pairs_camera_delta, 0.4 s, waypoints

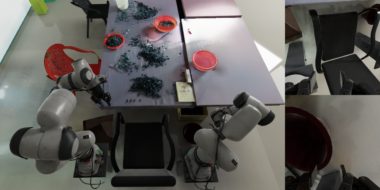R 629 410 1501, -35 56 75, 80 60 -8, 50. L -253 70 1089, 34 76 56, 92 -16 -35, 52. Camera 1756, -1 -48 -88

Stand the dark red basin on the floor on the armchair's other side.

R: position x=+3 y=-14 z=-44 rotation rx=+0.8 ry=-0.7 rz=+0.2 grip=+1 | L: position x=+0 y=+0 z=+0 rotation rx=-0.1 ry=+0.1 rz=+0.0 grip=+1
